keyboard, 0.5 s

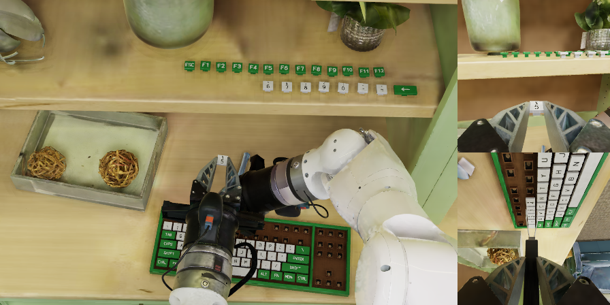R -12 1064 553, -72 68 9, -14 -1 -99, 15. L 3 884 525, 12 7 99, 99 2 -12, 15. Camera 1196, 1 85 53, 100 -2 0

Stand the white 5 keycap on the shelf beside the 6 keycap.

R> a3 f8 x15 L> d25 r43 w23 q1 l1 x15
